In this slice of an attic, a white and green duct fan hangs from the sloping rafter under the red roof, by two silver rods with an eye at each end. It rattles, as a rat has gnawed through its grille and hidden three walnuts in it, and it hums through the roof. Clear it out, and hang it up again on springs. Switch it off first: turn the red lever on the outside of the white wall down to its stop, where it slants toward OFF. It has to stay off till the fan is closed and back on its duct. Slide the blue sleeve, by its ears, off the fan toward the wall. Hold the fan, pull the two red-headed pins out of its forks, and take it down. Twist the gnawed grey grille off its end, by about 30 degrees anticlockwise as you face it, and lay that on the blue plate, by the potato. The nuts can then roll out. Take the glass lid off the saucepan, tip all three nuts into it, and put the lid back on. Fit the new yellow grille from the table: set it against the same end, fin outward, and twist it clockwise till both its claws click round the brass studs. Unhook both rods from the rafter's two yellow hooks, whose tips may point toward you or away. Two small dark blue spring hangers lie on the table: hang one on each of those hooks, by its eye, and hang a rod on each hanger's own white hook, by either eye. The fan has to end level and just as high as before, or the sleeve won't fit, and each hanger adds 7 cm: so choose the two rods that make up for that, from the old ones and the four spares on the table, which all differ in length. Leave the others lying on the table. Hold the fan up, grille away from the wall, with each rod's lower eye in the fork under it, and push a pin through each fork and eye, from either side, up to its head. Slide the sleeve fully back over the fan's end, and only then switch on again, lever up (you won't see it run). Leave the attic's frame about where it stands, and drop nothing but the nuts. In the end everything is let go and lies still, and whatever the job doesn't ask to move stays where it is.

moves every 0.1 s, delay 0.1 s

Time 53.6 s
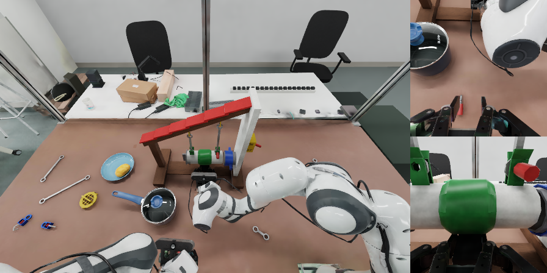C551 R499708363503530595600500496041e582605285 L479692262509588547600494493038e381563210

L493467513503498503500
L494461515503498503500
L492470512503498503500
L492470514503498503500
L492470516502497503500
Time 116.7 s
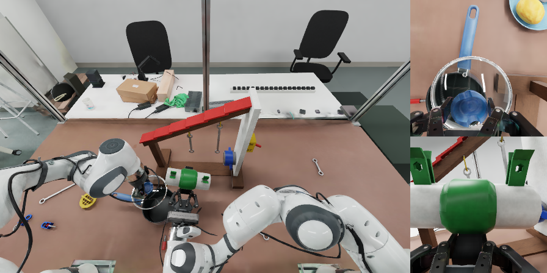C551 R476689323506500600597522494040e567621277 L428687320500600500498500600061e373560233

R500526468487496498490 L474476524499503500490
R499527467486496498490 L473475525499503500490
R499527465486496498490 L472474525499503500490
R499524467487496499490 L476476523500503500490
R501519469488497494490 L476477523500503499490
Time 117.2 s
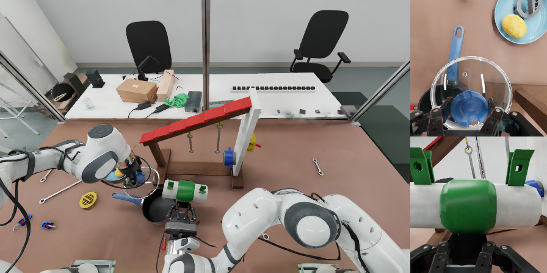C551 R473699310502517598598521495040e566624277 L418681330500600500497500600061e372560233

R502515472489497488490 L478479522499504499490
R505506481492498482490 L484483515499504500490
R505498489496498479490 L491487509499504500490
R505492495498499478490 L498492504499503500490
R505489498500500477490 L502494502499503500490
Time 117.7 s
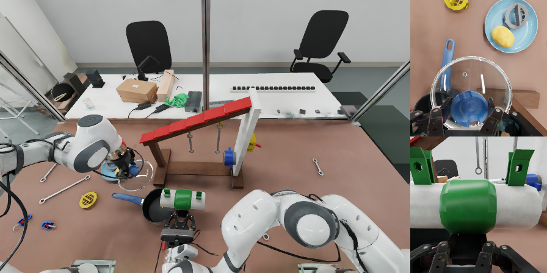C551 R473703302503529596600505495040e566625276 L411677336500600501498499600061e371560234

R503485498501500476490 L502495501499503500490
R502481497502500476490 L502495501499503500490
R501478496503500476490 L502495501499503500490
R501477496503501476490 L502494501499503500490
R500477497504501476490 L502495501499503500490
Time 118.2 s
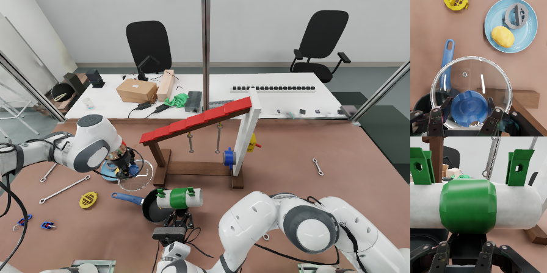C551 R472701302510531595597477497040e564625273 L411677336500600501498499600061e371560234

R500477498504501476490 L502495501499503500490
R498477499504501476490 L502495501499503500490
R497477499504501477490 L502496501
R495476499504501477490 L502496501
R495477498504501478490 L502496501
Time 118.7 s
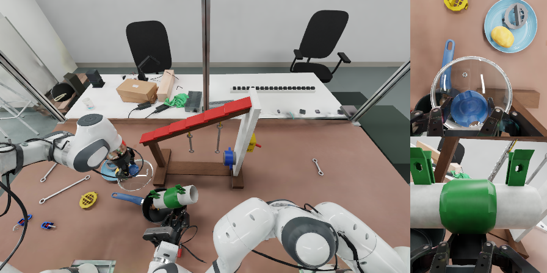C551 R471696302517528595588452498040e561625268 L411676336500600501498499600061e371560234

R497482498503501483490 L502496501
R498485498503502485490 L502496501
R499487498503502486490 L502496501
R499488499503502486490 L502498501
R500490498503502488490
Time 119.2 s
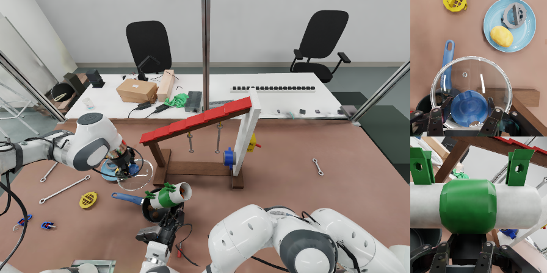C551 R468690302521523595576435499040e558626262 L411675336500600500500500600061e371560234

R500490498503502489490
R499489498503502488490
R500490498503502490490
R501492498503502493490
R502494497503502496490
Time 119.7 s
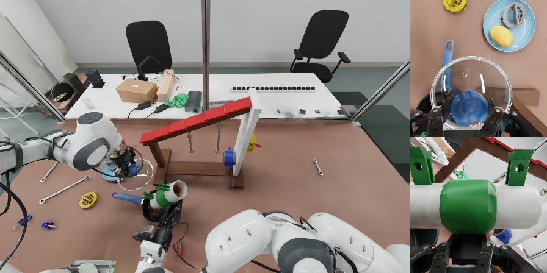C551 R466688302524521595566424500040e556627259 L411675336500600500501500600061e370560234

R503495498503502497490
R504495498504502498490
R504495498504502498490
R504495498504501498490
R504495498503501499490
